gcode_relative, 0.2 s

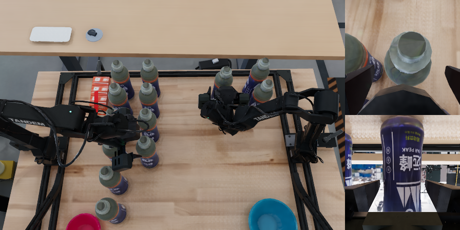R 246 -176 96, 95 0 -32, 0 100 0, 79. L -12 124 205, 6 -58 -81, -100 -9 -1, 77. Camera -293 4 1018, 42 1 -91, -1 -100 -1

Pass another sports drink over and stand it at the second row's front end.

T1 G91 G1 X0.5 Y0.1 Z-0.5 A0.1 B-0.5 C0.2 S37.9
T2 G91 G1 X-0.5 Y5.8 Z7.3 A0.0 B0.0 C0.0 S77.4
